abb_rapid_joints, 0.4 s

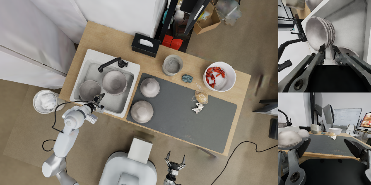R joints -101 87 32 132 1 1 -1, 423 -218 132, 100 3 3, 3 -100 5, 101. L joints -1 -31 8 -82 17 -5 77, 651 385 199, 59 -17 -79, -76 23 -61, 18. Camera 649 139 1324, 8 2 -100, 29 -96 1
T_ROB_R: MoveAbsJ [-101.4,86.6,31.6,132.3,1.0,1.3,-0.8], vmax, fine, tool0;
T_ROB_R: g_MoveTo 101.4;
T_ROB_L: MoveAbsJ [-0.8,-31.2,7.9,-81.9,16.9,-5.0,76.6], vmax, fine, tool0;
T_ROB_L: g_MoveTo 18.1;

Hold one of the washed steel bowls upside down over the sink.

T_ROB_L: MoveAbsJ [-0.5,-32.3,10.8,-81.0,17.5,-4.2,73.2], vmax, fine, tool0;
T_ROB_L: g_MoveTo 17.5;
